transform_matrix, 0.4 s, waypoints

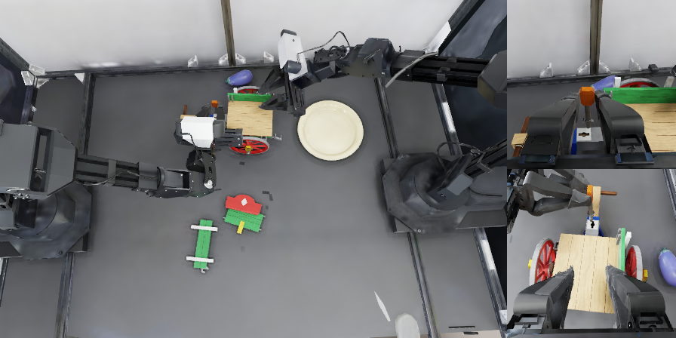R 222 -71 155, 1 80 -60, 100 0 1, 32. L 211 43 146, 97 -12 -19, -12 -99 3, 15. Camera -162 -30 810, 31 -1 -95, -6 -100 -1
right matrix: -0.005 1.000 0.006 0.222 0.603 -0.002 0.797 -0.071 0.797 0.007 -0.603 0.155; gripper: 0.032
left matrix: 0.193 -0.117 0.974 0.211 0.004 -0.993 -0.120 0.043 0.981 0.027 -0.191 0.146; gripper: 0.015

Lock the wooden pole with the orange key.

right matrix: -0.003 1.000 0.007 0.222 0.602 -0.003 0.798 -0.071 0.798 0.007 -0.602 0.154; gripper: 0.033
left matrix: 0.183 -0.106 0.977 0.215 -0.008 -0.994 -0.106 0.048 0.983 0.011 -0.182 0.140; gripper: 0.000
